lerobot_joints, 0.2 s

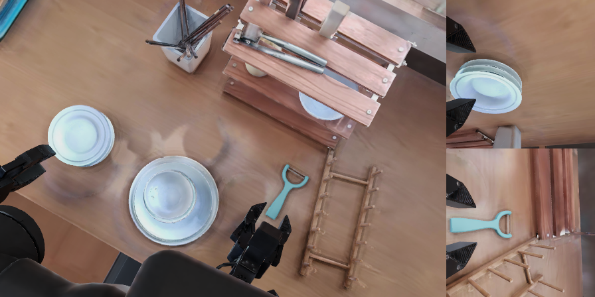R joints 9 -20 60 -87 -36 -4 -53, 258 -49 65, 71 -3 -70, -5 -100 0, 47. L joints 44 15 40 -85 83 50 -16, 120 437 90, 68 -22 -70, 66 -24 71, 63. Camera 164 22 1275, 14 8 -99, 49 -87 0
{"right_j1.pos": 9.2, "right_j2.pos": -19.8, "right_j3.pos": 59.6, "right_j4.pos": -87.1, "right_j5.pos": -35.6, "right_j6.pos": -4.5, "right_j7.pos": -53.2, "right_grip.pos": 46, "left_j1.pos": 44.4, "left_j2.pos": 15.0, "left_j3.pos": 40.2, "left_j4.pos": -84.6, "left_j5.pos": 83.1, "left_j6.pos": 50.1, "left_j7.pos": -15.9, "left_grip.pos": 61}

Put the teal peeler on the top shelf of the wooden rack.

{"right_j1.pos": 9.2, "right_j2.pos": -19.8, "right_j3.pos": 59.6, "right_j4.pos": -87.1, "right_j5.pos": -35.6, "right_j6.pos": -4.5, "right_j7.pos": -53.2, "right_grip.pos": 45, "left_j1.pos": 44.4, "left_j2.pos": 15.4, "left_j3.pos": 40.2, "left_j4.pos": -83.2, "left_j5.pos": 83.9, "left_j6.pos": 50.1, "left_j7.pos": -15.5, "left_grip.pos": 61}
